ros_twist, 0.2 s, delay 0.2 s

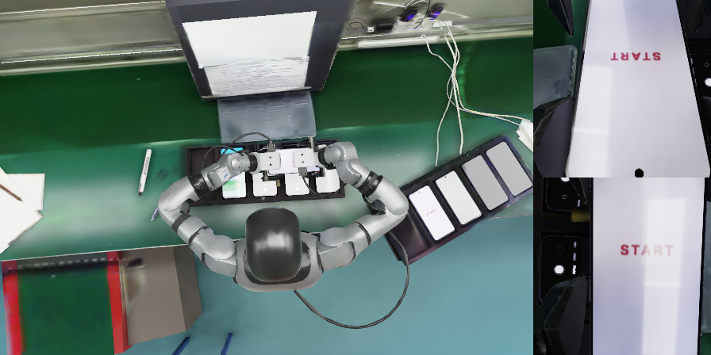R 265 -95 120, 12 53 -84, 99 4 17, 79. L 264 -32 114, 11 -79 -61, -99 -1 -16, 76. Camera 40 26 1257, 15 -1 -99, -7 -100 0

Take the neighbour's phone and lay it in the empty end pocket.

right_twist: {linear: {x: -0.002, y: -0.127, z: 0.032}, angular: {x: 0.22, y: -0.07, z: -0.49}}
right_gripper: {position: 0.080}
left_twist: {linear: {x: 0.017, y: 0.056, z: 0.002}, angular: {x: -0.05, y: -0.03, z: 0.35}}
left_gripper: {position: 0.062}
